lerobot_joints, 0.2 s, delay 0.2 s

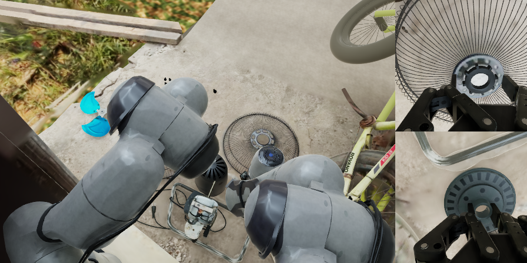R joints 12 52 6 -115 -24 167 51, 518 -4 35, 3 -1 -100, 20 98 0, 30. L joints -18 54 33 -120 -81 155 72, 484 428 69, 11 3 -99, -14 99 1, 72. Camera 96 -53 1141, 41 29 -87, 58 -82 0
{"right_j1.pos": 12.5, "right_j2.pos": 51.6, "right_j3.pos": 6.0, "right_j4.pos": -115.3, "right_j5.pos": -24.5, "right_j6.pos": 167.5, "right_j7.pos": 50.8, "right_grip.pos": 34, "left_j1.pos": -17.8, "left_j2.pos": 53.6, "left_j3.pos": 33.4, "left_j4.pos": -120.0, "left_j5.pos": -81.2, "left_j6.pos": 155.0, "left_j7.pos": 71.7, "left_grip.pos": 81}

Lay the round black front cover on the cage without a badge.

{"right_j1.pos": 12.0, "right_j2.pos": 51.1, "right_j3.pos": 6.3, "right_j4.pos": -116.0, "right_j5.pos": -24.4, "right_j6.pos": 167.1, "right_j7.pos": 50.5, "right_grip.pos": 0, "left_j1.pos": -17.1, "left_j2.pos": 53.5, "left_j3.pos": 32.8, "left_j4.pos": -119.8, "left_j5.pos": -82.2, "left_j6.pos": 155.1, "left_j7.pos": 72.9, "left_grip.pos": 100}
